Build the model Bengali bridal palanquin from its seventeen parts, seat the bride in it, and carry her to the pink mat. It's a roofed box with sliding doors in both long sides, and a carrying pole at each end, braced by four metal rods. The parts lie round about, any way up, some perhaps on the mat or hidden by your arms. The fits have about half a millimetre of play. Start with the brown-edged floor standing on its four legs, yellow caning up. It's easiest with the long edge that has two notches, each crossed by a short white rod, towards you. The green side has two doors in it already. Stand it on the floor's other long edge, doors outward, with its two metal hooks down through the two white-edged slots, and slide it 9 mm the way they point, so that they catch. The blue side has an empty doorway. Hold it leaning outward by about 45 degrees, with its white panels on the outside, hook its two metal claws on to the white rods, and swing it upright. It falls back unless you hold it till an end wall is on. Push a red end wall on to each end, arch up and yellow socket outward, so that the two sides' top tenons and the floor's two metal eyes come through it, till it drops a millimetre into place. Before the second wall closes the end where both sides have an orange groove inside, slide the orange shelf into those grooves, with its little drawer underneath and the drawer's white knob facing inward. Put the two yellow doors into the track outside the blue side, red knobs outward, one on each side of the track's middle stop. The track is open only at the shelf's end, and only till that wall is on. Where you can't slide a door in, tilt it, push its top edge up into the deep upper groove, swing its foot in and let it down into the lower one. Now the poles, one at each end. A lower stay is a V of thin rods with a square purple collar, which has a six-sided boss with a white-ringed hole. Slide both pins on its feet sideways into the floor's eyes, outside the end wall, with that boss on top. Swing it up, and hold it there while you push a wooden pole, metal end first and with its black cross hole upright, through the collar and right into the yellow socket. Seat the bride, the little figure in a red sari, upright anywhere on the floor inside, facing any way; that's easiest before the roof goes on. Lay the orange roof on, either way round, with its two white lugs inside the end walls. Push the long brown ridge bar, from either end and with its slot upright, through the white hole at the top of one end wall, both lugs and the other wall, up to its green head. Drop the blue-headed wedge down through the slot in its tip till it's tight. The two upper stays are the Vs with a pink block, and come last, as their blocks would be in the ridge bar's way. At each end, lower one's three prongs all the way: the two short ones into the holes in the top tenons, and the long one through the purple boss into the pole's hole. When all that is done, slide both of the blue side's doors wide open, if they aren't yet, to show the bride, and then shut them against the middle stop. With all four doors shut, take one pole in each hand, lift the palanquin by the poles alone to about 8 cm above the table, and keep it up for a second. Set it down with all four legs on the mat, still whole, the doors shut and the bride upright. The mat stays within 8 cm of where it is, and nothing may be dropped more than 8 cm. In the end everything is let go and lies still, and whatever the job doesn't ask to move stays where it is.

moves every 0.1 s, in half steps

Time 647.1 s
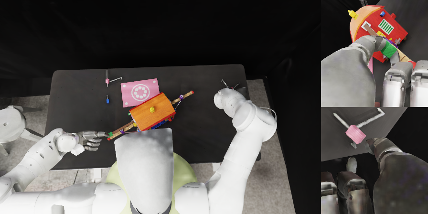C571 R608785377498585553402489515027e584682301 L443770307600506499494600502013e372697236

L507500505
L507500505
L506500503
L506500503
L508498503
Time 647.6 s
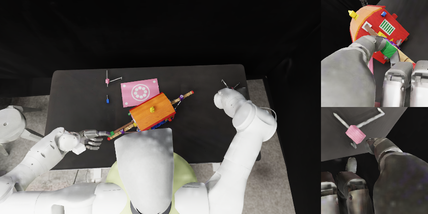C571 R608785377498585553402489515027e584682301 L444770308600506499494600502013e373698237

L508498503500498502490
L508500503
L506500503
L506500503
L506500503
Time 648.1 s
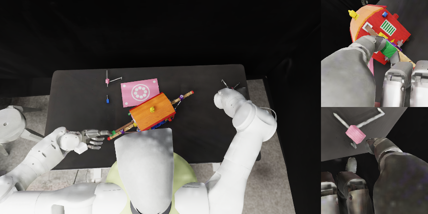C571 R608785377498585553402489515027e584682301 L446770309600506500494600502013e373699237

L505500505
L505500505
L506500503
L506500503
L506500503
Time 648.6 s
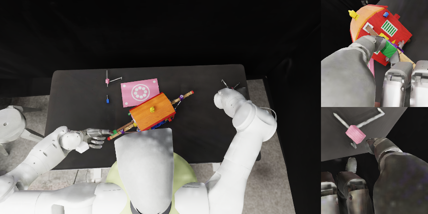C571 R608785377498585553402489515027e584682301 L447770310600506500494600502013e373700238

L508500503
L508500503
L506498503
L506498503
L506500503
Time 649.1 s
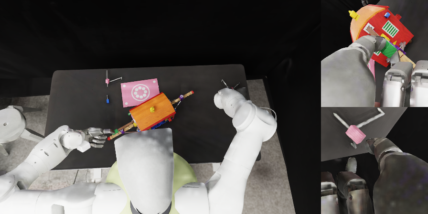C571 R608785377498585553402489515027e584682301 L449770311600507500493600502013e373701238

L508500503
L507500505
L506500503
L506500503
L506500503
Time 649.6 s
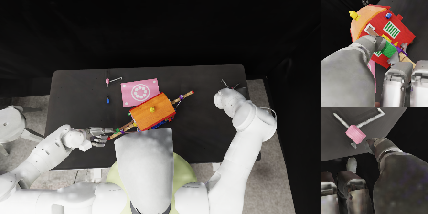C571 R608785377498585553402489515027e584682301 L451770312600506500494600502013e373702239

L506500503
L508498503
L508498503
L504500503
Le499492506
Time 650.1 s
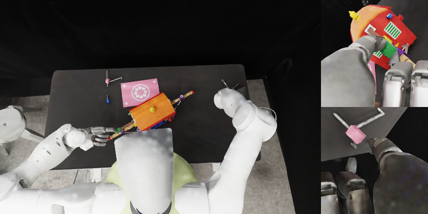C571 R608785377498585553402489515027e584682301 L452770312600506500494600502013e373703240

Le499490506
hold
hold
hold
hold
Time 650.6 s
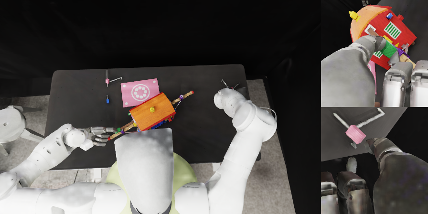C571 R608785377498585553402489515027e584682301 L452770313600507500493600502013e373702240

hold
hold
hold
L500500500500500500514
L500500500500500500511
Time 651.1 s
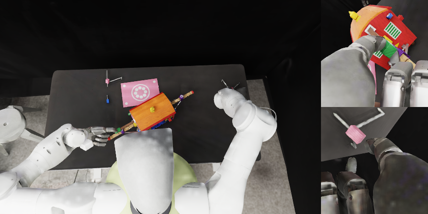C571 R608785377498585553402489515027e584682301 L452770313600506500494600502016e373702241

L500500500500500500508
hold
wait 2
L493500495
L487498492
L485498491
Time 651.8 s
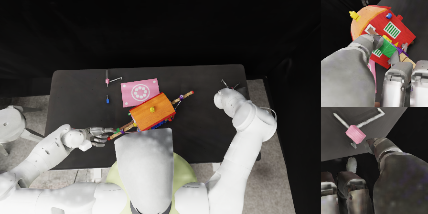C571 R608785377498585553402489515027e584682301 L450769312600507500493600502019e373701240

L487500492
L489500492
L489500492
L493500495
L494502497505504505500
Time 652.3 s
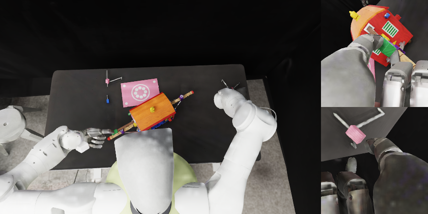C571 R608785377498585553402489515027e584682301 L448769310600507500493600502019e373699238

L492502497511506508500
L492500497513508506500
L494500499509506504500
L496502501517510509500
L497504504526516515500
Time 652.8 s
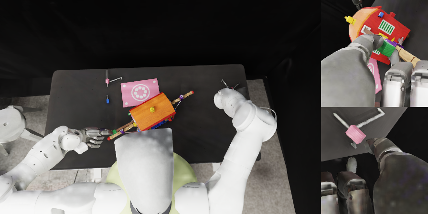C571 R608785377498585553402489515027e584682301 L446770310598516493486597518019e373698237

L497504504530518515500
L497504504530518515500
L499504504528518515500
L499504504528518515500
L499504504530518515500
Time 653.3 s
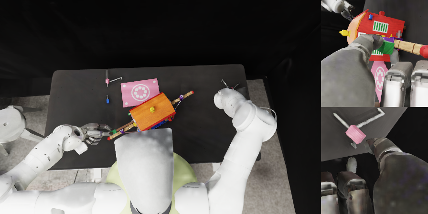C571 R608785377498585553402489515027e584682301 L445772310593533483478586546020e373698237

L497504504530518515500
L497506504528516515500
L497506506530516515500
L499504504517510509500
hold
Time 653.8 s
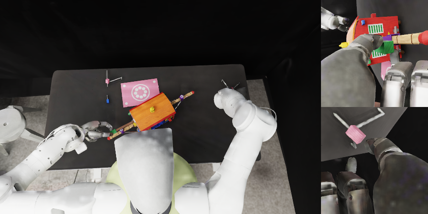C571 R608785377498585553402489515027e584682301 L445773311586547480476571566021e373697237

hold
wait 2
L498498500
L498496500
L498494500
L498494500
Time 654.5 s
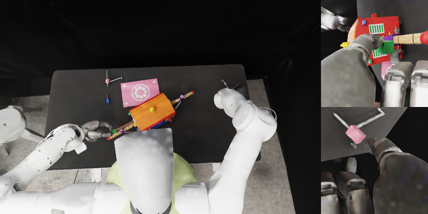C571 R608785377498585553402489515027e584682301 L445772311586547480476572566021e372697237

L496492499
L496492501
L496490501
L495488503
L490492500
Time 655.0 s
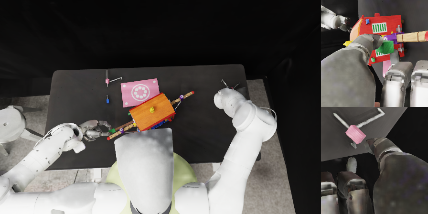C571 R608785377498585553402489515027e584682301 L444769311586547480476572566021e372695236

L487496496
L487496496
L489498496
L489502496
L489502494
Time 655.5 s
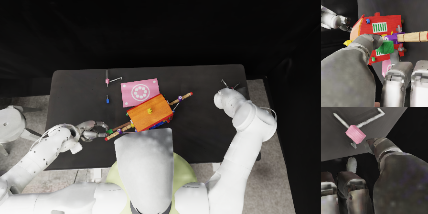C571 R608785377498585553402489515027e584682301 L441769310586547480476572566021e372694234

L491502494
L492502497
L492502497
L492502497
L496504499
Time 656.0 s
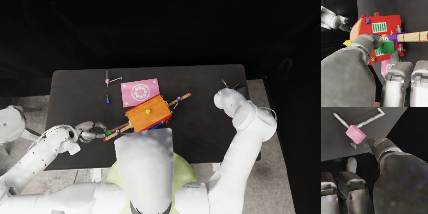C571 R608785377498585553402489515027e584682301 L439769309586547480476571566021e372693233

L498506500
L498508500
L498508500
L498508500
L498508500
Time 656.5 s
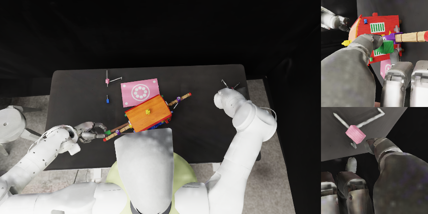C571 R608785377498585553402489515027e584682301 L438771309586547480476572566021e372693234

L498508500
L498508500
L498510500
L498508500
hold
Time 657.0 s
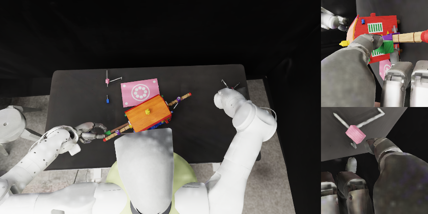C571 R608785377498585553402489515027e584682301 L438772309586547480477572566021e372694234

hold
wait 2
L502498500
L504496503499500504500
L504494503497500506500
L504492503
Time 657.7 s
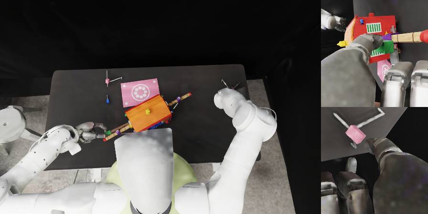C571 R608785377498585553402489515027e584682301 L438772309585549479474572565021e372694234

L506492503498500502500
L508494503497500504500
L506496503
L506496503
L508494503500500502500
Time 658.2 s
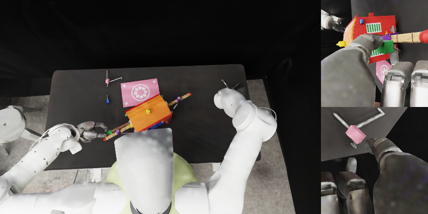C571 R608785377498585553402489515027e584682301 L439771310583551478473572564021e372694234

L506496503
L502496502
hold
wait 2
L502496498502498502500
L505496497503494505500
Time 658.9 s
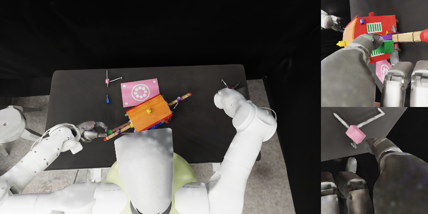C571 R608785377498585553402489515027e584682301 L440771310583552479471572564021e372694234

L503496494503494507500
L503498494501496504500
L503498496501496504500
L503498494503496507500
L501498492503494509500
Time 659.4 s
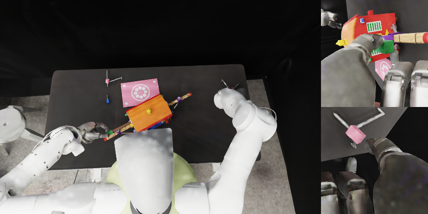C571 R608785377498585553402489515027e584682301 L441769309581557485464568564021e372692232

L501500494501496504500
L502500498
L506500501502498502500
L508500501
L506500501
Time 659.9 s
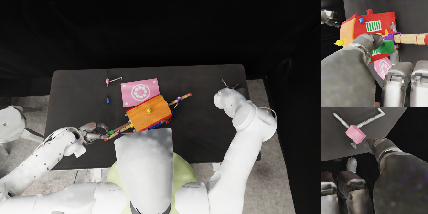C571 R608785377498585553402489515027e584682301 L442769309580558487462567564021e372691232

hold
L504500501
L506500503
L508498503
L508498503
